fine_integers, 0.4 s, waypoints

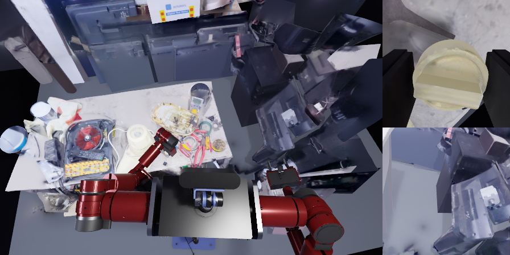R 286 -433 261, 93 2 -36, 13 -95 29, 78. L 405 208 80, -2 -5 -100, -65 -76 5, 37. Camera -85 47 1392, 46 1 -89, 3 -100 1
28649,-43270,26056,24291,4082,16675,7774,40547,20799,7991,28957,-10711,-37,3705

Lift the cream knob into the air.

28649,-43270,26057,24291,4082,16675,7772,45272,16534,26191,26978,-6923,805,0
